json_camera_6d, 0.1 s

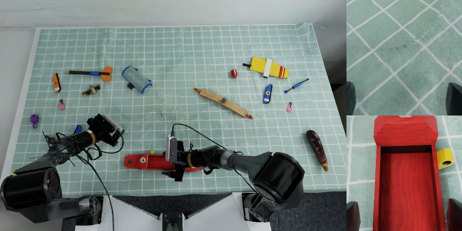R -30 182 888, -72 23 66, 4 -93 36, 70. L -235 45 930, 44 -22 87, 75 62 -22, 73. Camera 928, 0 -36 -93
{"right": {"position": [-0.030, 0.182, 0.888], "rotation": [-0.698, -0.285, -0.657, 0.039, -0.931, 0.363], "gripper": 0.070}, "left": {"position": [-0.235, 0.045, 0.930], "rotation": [0.490, -0.753, -0.439, 0.753, 0.619, -0.221], "gripper": 0.073}}

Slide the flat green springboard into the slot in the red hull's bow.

{"right": {"position": [-0.045, 0.179, 0.894], "rotation": [-0.687, -0.282, -0.670, 0.039, -0.935, 0.353], "gripper": 0.071}, "left": {"position": [-0.235, 0.045, 0.930], "rotation": [0.490, -0.752, -0.441, 0.752, 0.620, -0.223], "gripper": 0.074}}
